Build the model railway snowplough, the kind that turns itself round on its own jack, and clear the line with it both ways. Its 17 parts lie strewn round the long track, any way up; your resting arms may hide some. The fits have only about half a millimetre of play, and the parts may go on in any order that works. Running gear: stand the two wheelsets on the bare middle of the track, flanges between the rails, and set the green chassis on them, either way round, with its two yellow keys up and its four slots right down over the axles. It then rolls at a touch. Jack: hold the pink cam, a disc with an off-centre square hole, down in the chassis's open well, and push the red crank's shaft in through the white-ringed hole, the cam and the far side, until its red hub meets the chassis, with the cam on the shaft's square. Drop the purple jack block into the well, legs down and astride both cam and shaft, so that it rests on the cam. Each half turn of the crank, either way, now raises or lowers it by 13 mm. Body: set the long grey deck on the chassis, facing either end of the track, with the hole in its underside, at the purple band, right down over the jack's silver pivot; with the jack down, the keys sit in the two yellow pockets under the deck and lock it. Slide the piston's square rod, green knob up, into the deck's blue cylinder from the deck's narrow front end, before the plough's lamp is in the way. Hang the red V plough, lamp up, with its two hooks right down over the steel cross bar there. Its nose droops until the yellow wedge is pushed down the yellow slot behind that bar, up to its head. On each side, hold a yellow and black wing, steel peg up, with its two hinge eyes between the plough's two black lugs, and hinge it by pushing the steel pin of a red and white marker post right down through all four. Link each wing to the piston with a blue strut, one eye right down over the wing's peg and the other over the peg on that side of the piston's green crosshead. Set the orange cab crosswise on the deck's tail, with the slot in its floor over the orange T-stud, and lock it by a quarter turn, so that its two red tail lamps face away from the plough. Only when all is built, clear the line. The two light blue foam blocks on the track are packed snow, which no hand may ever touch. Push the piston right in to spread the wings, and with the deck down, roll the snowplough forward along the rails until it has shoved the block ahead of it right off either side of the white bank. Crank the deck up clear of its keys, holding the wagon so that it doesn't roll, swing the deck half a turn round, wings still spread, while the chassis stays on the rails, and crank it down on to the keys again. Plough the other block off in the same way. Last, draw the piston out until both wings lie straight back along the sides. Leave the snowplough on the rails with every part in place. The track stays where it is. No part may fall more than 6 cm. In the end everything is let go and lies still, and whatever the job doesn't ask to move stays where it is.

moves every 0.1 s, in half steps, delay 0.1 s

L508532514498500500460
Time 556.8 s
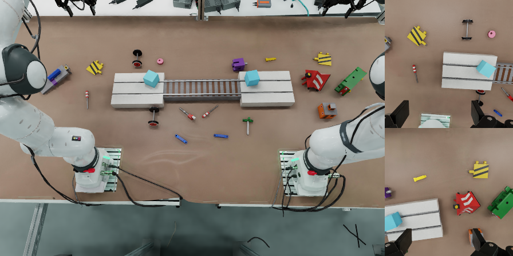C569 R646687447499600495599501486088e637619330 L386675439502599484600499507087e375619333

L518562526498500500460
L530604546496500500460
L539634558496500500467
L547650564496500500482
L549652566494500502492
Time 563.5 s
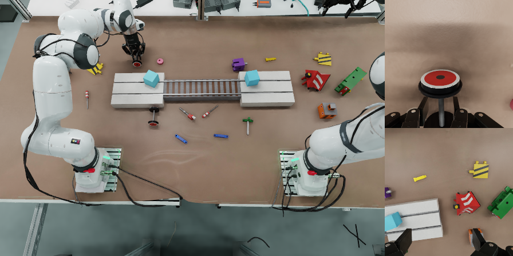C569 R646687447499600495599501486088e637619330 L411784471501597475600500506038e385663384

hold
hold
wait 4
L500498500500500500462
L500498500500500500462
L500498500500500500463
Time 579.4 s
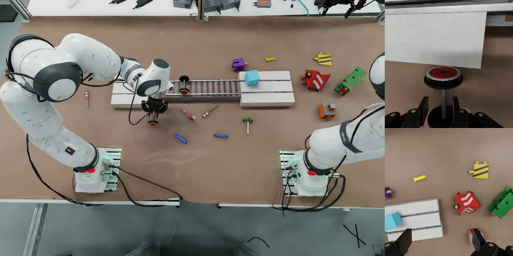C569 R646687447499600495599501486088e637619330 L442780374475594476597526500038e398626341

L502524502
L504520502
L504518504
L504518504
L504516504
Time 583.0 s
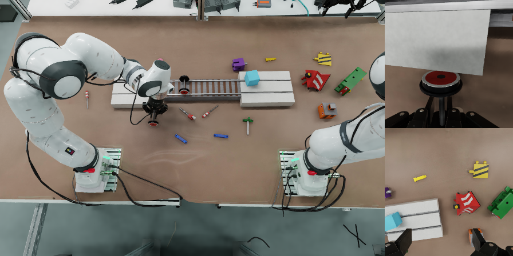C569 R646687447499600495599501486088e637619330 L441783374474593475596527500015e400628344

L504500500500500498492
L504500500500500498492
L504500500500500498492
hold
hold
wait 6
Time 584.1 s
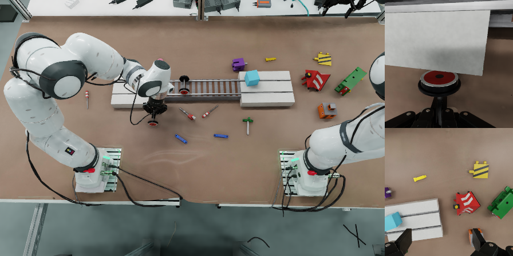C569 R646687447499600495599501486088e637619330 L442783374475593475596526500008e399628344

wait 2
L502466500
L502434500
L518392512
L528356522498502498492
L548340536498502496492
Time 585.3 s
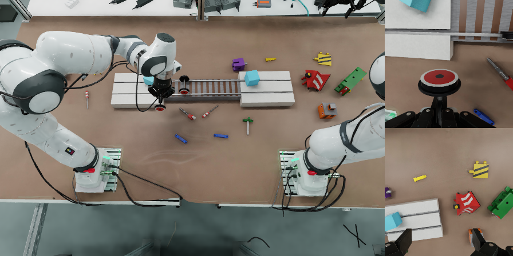C569 R646687447499600495599501486088e637619330 L457750383482596478598519501008e393622332

L631476591492500490492
L641500595490500490492
L647518599488500490492
L649528601490500490492
L647546601490498492492
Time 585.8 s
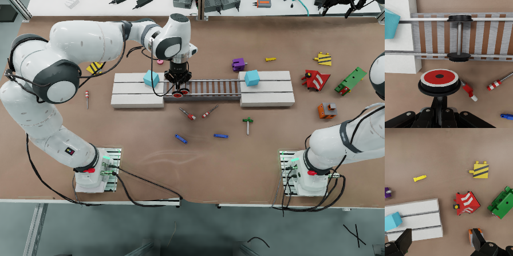C569 R646687447499600495599501486088e637619330 L480742397492597478600508500008e400628342

L641560599492498492492
L625578595494498496492
L609590591496498496492
L579598577
L553602565
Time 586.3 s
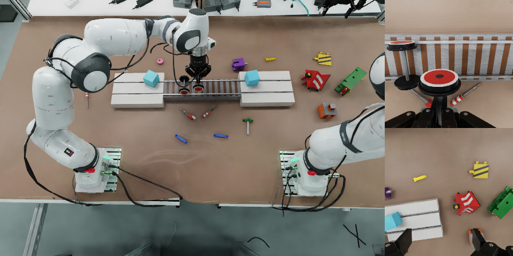C569 R646687447499600495599501486088e637619330 L505752409501597475600498500008e413644358

L528594550500498506492
L510584542502498506492
L500558536502498506492
L494536532504498506492
L492520530504500506492
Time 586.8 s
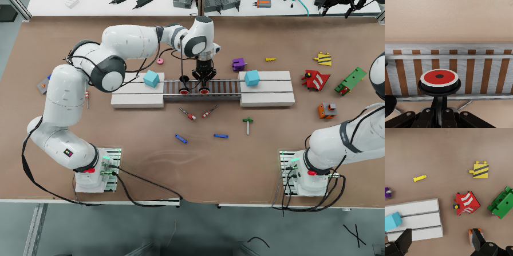C569 R646687447499600495599501486088e637619330 L511765412503596473600497500008e419656364

L492514530504500506492
L490514528504500508492
L490516526504500508492
L490516522502500508492
L494514514
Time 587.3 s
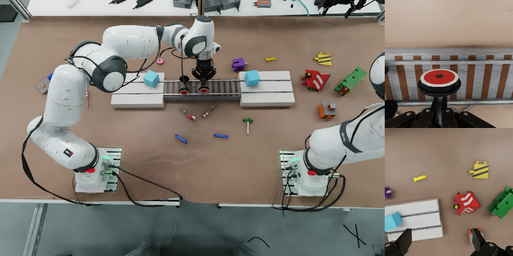C569 R646687447499600495599501486088e637619330 L510766415501597475600498500008e420657365

L498510506
L500504502
hold
L498496498
L498494498
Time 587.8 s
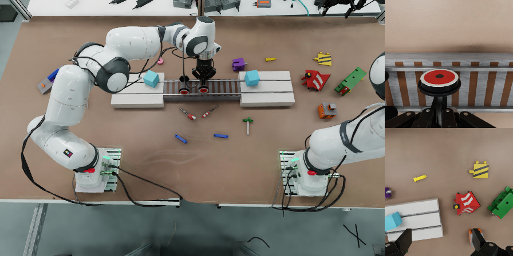C569 R646687447499600495599501486088e637619330 L510768417499597474600501500008e421660366

L496496498
L496496498
L496496496
L494502496
L494508496
L494508496
L494508496
L494506498
L496506498
L496504498
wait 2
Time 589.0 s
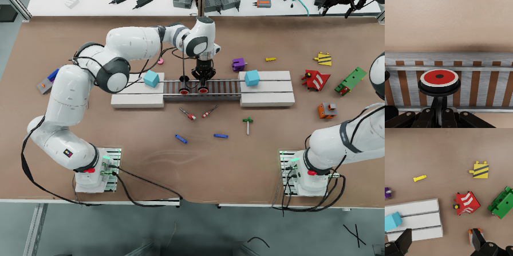C569 R646687447499600495599501486088e637619330 L509769416499597474600502500008e421660366

hold
hold
hold
L498496500
L498496500
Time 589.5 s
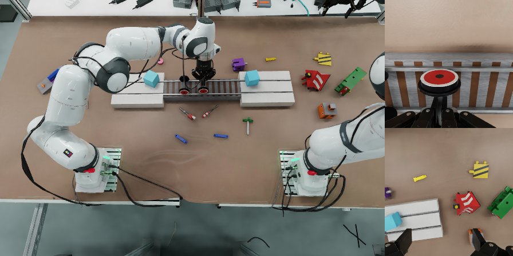C569 R646687447499600495599501486088e637619330 L510769416499597475600501500008e421660366

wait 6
L502502500
L502508500
L502512500
L502514500
L502512500
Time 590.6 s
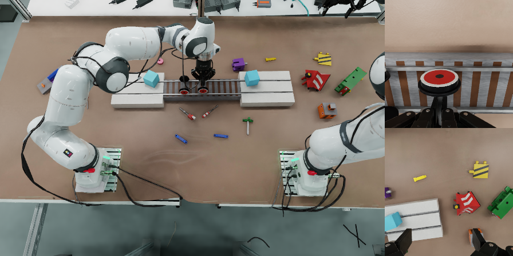C569 R646687447499600495599501486088e637619330 L509769416499597475600501500008e421659366

L502512502
L504510502
L504510502
L504510504
L504512504
L504512504
L504510504
L506510502
L506510502
L506510502
L506508502
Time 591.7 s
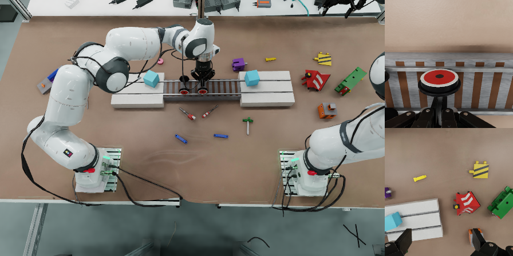C569 R646687447499600495599501486088e637619330 L509770416499597475600501501008e421659366

L506506502
L506502504
L506500504
L506500504
L504500502
L504500502
L504500502
L504500502
L504500502
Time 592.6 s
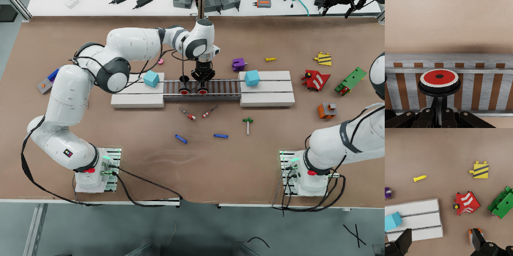C569 R646687447499600495599501486088e637619330 L509771416499597475600501500008e421660366

hold
hold
hold
hold
L500500502500500498514
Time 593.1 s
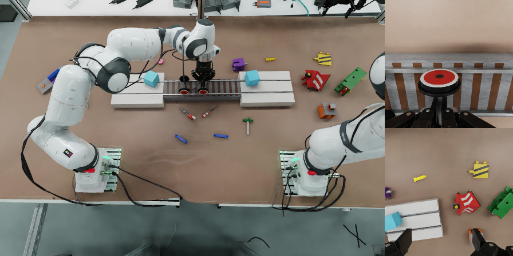C569 R646687447499600495599501486088e637619330 L509771416499597474600501500008e421661366

L500500502500500498512
L500500502500498498512
L496502498
L492508494
L492510490
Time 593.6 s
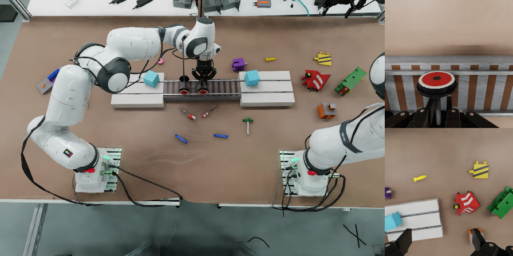C569 R646687447499600495599501486088e637619330 L510770417500597475600500500020e421661366

L492508490
L494506490
L496502492
L498498494
L498494496
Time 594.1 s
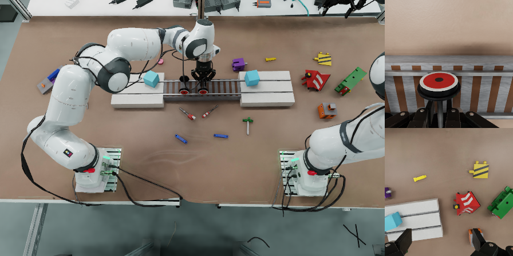C569 R646687447499600495599501486088e637619330 L510772417500597475600500500020e421661366

L500494496
L500492496
L500492496
L500492496
L498494496
L498496496
L498498496
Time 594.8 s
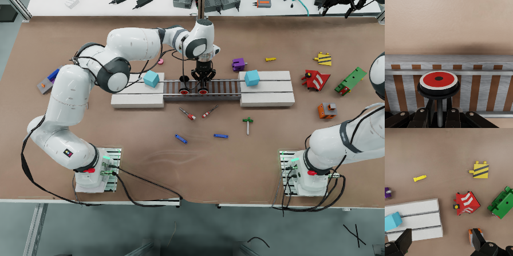C569 R646687447499600495599501486088e637619330 L510771417500597474600500501020e421661366

hold
hold
hold
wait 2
R522524490500506500500 L500466512
R544550482500514500500 L500432520
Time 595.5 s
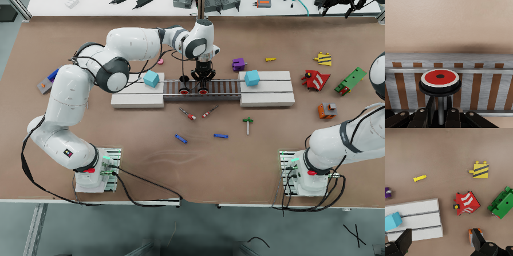C569 R646687447499600495599501486088e637619330 L509771416500597474600500501020e420659366

R576584469502524498500 L482392528502508496500
R596610457502530498500 L464364528504516494500
R605622447502534498500 L426372515510532488500
R605622437504536498500 L392394501514546482500
R603616435504536498500 L364424481518556480500
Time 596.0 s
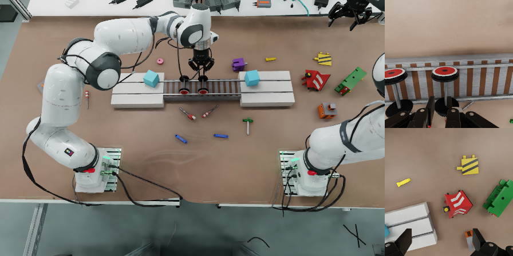C569 R661703443498600495596500472088e640619330 L506752422504598478600495494020e414650363

R599612435504536498500 L348446469522560478500
R597610435504536498500 L340454462526560480500
R597612439504536496500 L340456460530560480500
R597614443504536496500 L342452463532562482500
R599618447504536498500 L346446465534562482500
